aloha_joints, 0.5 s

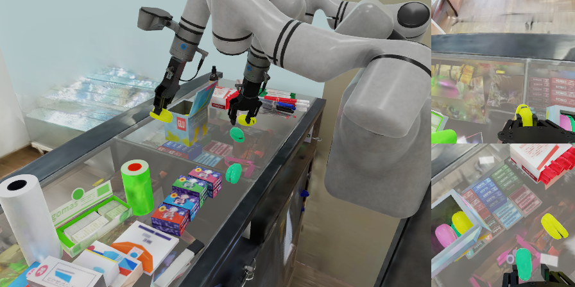R joints 92 87 -122 -89 -102 -108 306, 340 -52 63, 26 -9 -96, -61 -78 -9, 41. L joints -103 -88 119 44 118 104 -232, 488 112 127, 33 22 -92, 16 -97 -17, 20. Camera 9 683 463, 42 -75 -51, -87 -49 0
[-1.795, -1.532, 2.071, 0.762, 2.059, 1.817, -4.046, 0.33, 1.602, 1.524, -2.137, -1.559, -1.787, -1.881, 5.337, 0.67]

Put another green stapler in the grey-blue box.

[-1.837, -1.542, 2.088, 0.766, 2.045, 1.836, -3.923, 0.21, 1.615, 1.505, -2.173, -1.560, -1.759, -1.847, 5.344, 0.68]
